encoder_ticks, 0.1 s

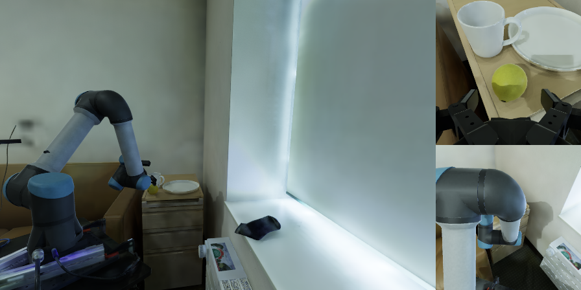R joints -167 -49 124 -209 -82 -8, 569 305 285, 64 29 -71, 41 -91 0, 85. Camera -204 -851 713, 78 61 -13, 61 -79 1
150,1488,3459,-331,1114,1955,85

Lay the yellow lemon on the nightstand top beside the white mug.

done
